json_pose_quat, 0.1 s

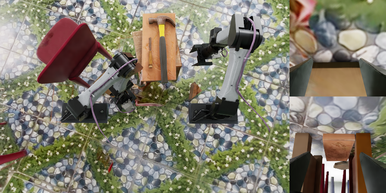R 343 -285 118, -4 24 -97, -99 -14 1, 87. L 91 170 35, -30 -19 -94, -62 79 3, 81. Camera 4 -10 1161, 9 4 -100, 0 -100 -4
{"right": {"position": [0.343, -0.285, 0.118], "rotation": [0.079, -0.749, 0.651, 0.097], "gripper": 0.087}, "left": {"position": [0.091, 0.170, 0.035], "rotation": [0.174, 0.323, -0.929, 0.043], "gripper": 0.081}}

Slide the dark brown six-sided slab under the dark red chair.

{"left": {"position": [0.094, 0.158, 0.031], "rotation": [0.178, 0.316, -0.930, 0.059], "gripper": 0.082}}
